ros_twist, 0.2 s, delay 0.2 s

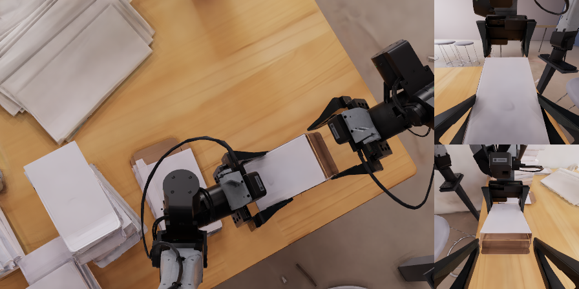R 304 -155 120, 10 85 -52, 99 -12 0, 88. L 316 -59 81, -12 -98 -17, -99 12 2, 86. Camera 206 120 1264, 17 -11 -98, -52 -86 0

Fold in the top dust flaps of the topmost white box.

right_twist: {linear: {x: 0.002, y: 0.000, z: 0.001}, angular: {x: 0.00, y: -0.02, z: 0.01}}
right_gripper: {position: 0.079}
left_twist: {linear: {x: 0.000, y: 0.000, z: 0.000}, angular: {x: 0.00, y: 0.00, z: 0.00}}
left_gripper: {position: 0.083}
